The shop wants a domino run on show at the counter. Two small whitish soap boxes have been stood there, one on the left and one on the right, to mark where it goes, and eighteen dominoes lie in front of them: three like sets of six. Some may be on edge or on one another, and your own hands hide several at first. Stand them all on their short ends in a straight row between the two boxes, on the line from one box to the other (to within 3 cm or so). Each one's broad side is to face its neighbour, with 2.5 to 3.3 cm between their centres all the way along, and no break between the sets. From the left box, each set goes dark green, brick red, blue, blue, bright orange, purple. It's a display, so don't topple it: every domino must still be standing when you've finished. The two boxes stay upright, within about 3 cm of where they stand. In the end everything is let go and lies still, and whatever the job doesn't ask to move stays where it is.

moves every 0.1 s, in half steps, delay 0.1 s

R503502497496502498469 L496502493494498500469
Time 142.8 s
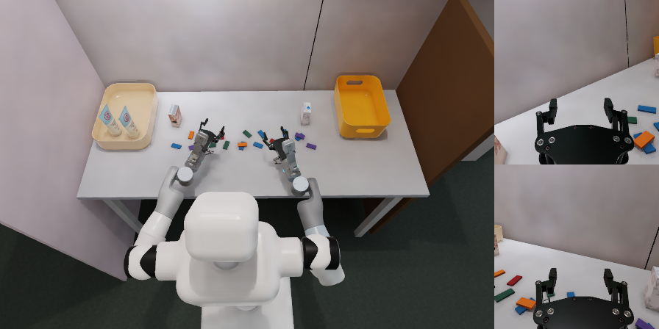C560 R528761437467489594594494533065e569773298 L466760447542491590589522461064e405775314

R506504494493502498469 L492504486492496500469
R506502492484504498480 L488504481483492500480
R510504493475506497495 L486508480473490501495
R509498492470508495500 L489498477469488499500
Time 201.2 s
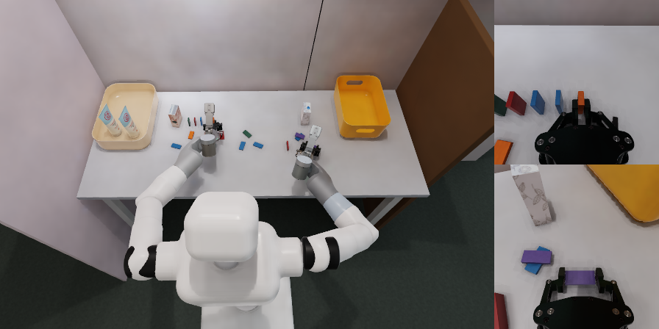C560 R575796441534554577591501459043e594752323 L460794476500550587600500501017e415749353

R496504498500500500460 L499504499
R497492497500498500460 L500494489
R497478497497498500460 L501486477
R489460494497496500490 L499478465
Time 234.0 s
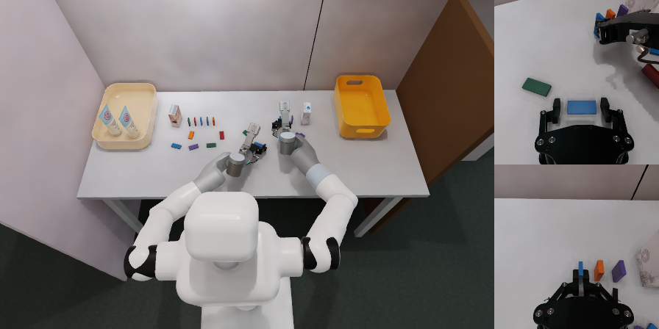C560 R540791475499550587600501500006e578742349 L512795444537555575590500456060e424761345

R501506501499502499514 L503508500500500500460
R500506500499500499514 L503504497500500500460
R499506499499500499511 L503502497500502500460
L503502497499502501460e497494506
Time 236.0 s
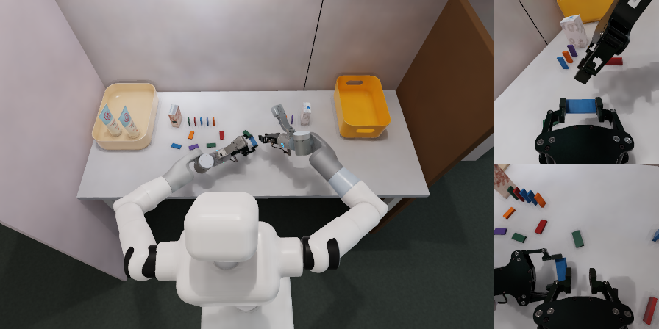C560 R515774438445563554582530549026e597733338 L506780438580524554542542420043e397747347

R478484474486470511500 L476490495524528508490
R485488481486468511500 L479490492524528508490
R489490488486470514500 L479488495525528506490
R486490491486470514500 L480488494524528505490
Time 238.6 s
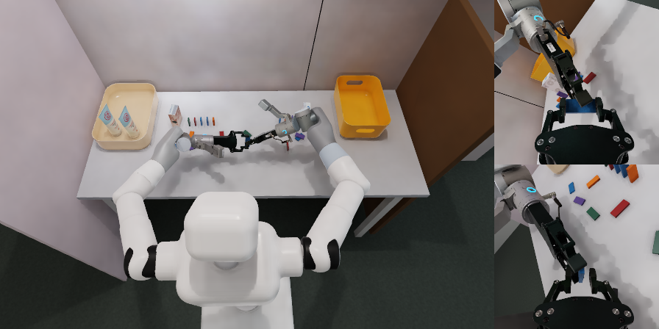C560 R501770429416554500538560571010e583723355 L500769429598518510492579439043e400739354

R499502501499500499486
R497502500499500499496
R497502500499500499495 L500500500500500500516
R499502499500500500495 L500500500501500499516
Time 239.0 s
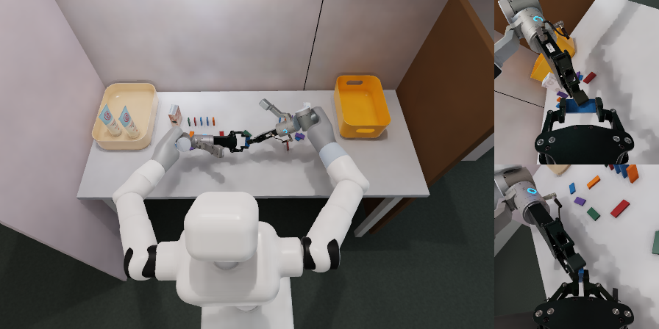C560 R501770429416554500538560570006e582723356 L500769429598518510492579439044e400739353

R504508507 L496494493501500499514
R511514514 L489488486
R517520520500502497495 L479486490496492498500
R518518524502504496495 L473490495492486497500
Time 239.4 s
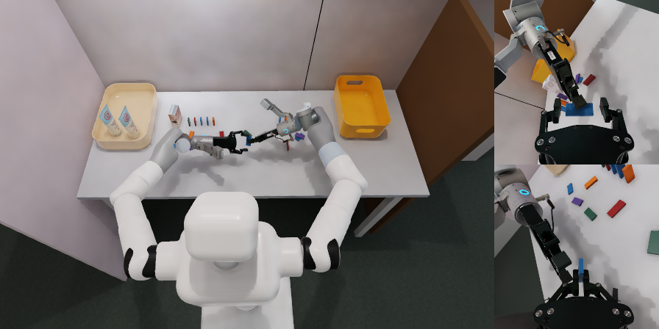C560 R503772432416554500538560570006e581723356 L499767427598517512494578438058e396739351

R519518526503506494495 L472498502486478494500
R521516525504508496495 L471506511483470494500
R521516525506512494495 L474512511482468493480
R523516525507516493495 L477512514480468491480
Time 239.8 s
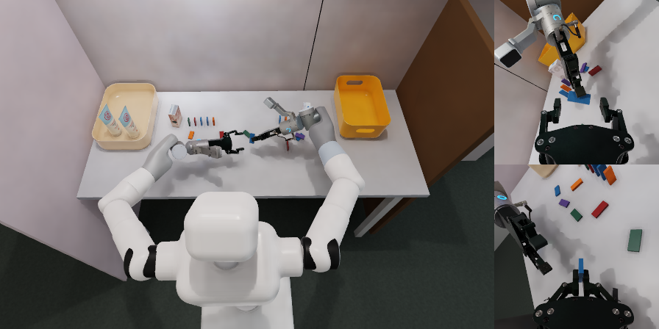C560 R508776438418557508546556570006e580724356 L493767429594515530511571430051e388740345

R522510523509518492495 L478516515480468491487
R522510523509520492495 L480514517480468491500
R522510523510522493495 L481516515479468492500
R524512522512524492495 L480516517482466493500
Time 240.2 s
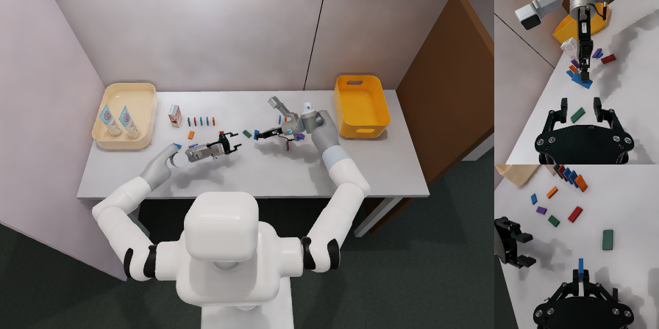C560 R513778444425561525560547565006e585727352 L489770434585515550533558426039e384743340

R522512520512526489495 L483516517482466493500
R522510520513530488495 L484516515479468492500
R521510519516530488495 L483514517480468491500
R519512517516530488495 L481514518480468491500e507526487
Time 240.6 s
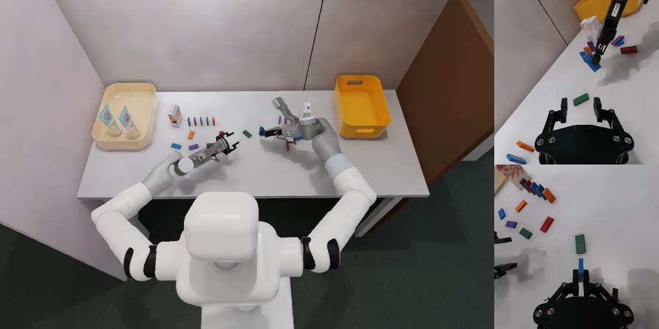C560 R518780450439564548577533554006e589732347 L485773438571519568555546430039e384746337

R518514519514532489495 L485518517480468491500
R517512520514530489495 L490514515482468490500
R517514520513530488495 L490516515480468491500
R514510520516530488495 L488514517480468491500
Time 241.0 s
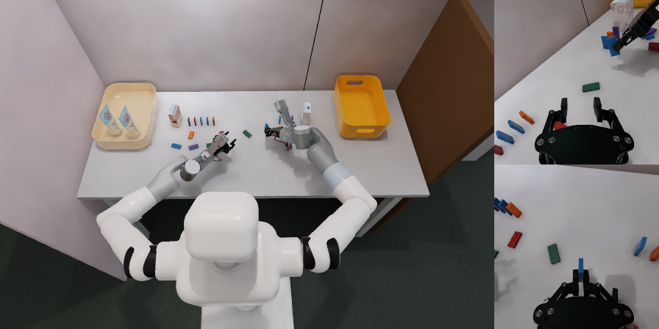C560 R525783456463562570593517533006e589738343 L480778443551528581576531442039e388751336

R508510520514528489495 L491514517480468491500
R512514522513526490495 L490516518480468491500
R509510521512522492495 L491514517482468490500
R511510520509520492495 L487516518480468491500
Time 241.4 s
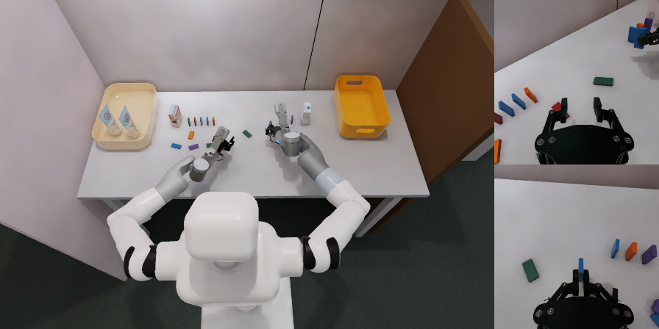C560 R529785461483556581598508516006e585743343 L477781447532537587589518459039e395756338

R509508521509518492495 L488518517480468491500
R507510519510516493495 L488514517482466493500
R504512516506514494495 L491516514480466491500
R504516516503512494495 L491514514480468491500
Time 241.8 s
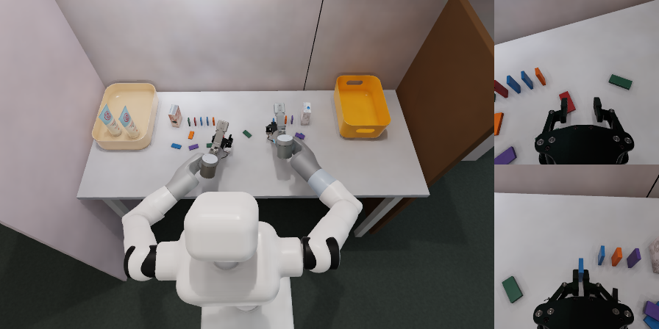C560 R532786465495553585600503505006e581745344 L475784450515547587597510478039e405760340

R504512518504508496495 L490516515480468491500
R502510517503504497495 L490516515480468491500e576514510
R500506511 L497510508487480495500e549510505
R497504511 L497512506490486496500
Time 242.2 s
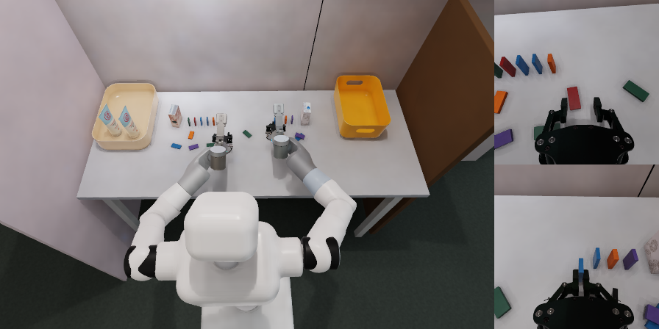C560 R533788468500551586600501500006e577746346 L473786452500556583600503497039e417763342

R495506513 L490514507490484496500
R497508514 L491510508490482496500
R496504507 L497504506494490497500
R496504507e487506501 L497504506497494497500
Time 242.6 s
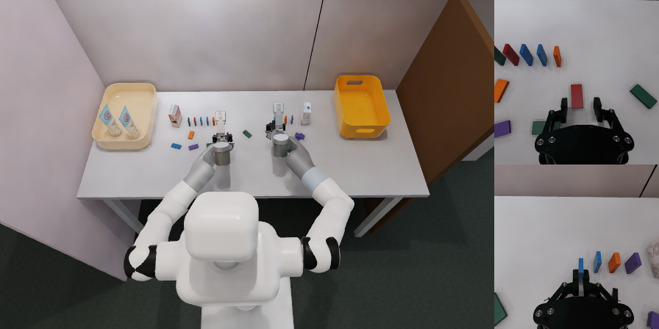C560 R533789470499551586600501500006e576746347 L471788453494561579600501507039e423763343

R497506511e484506504 L491510508496494498500
R497508511 L493510507496494498500
R498502507 L496504504
R497496503
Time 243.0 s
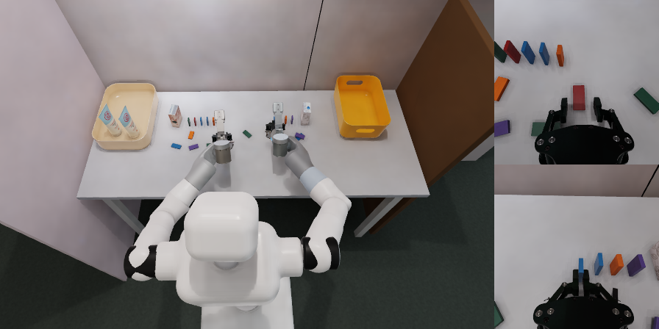C560 R533791472499551586600501500006e574747348 L470790454492563577599500511039e425762344

R499496501
hold
R499496501
R499496501
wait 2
R500506506501502499495 L497512503
R500512511 L497524506
R497518511 L496530504
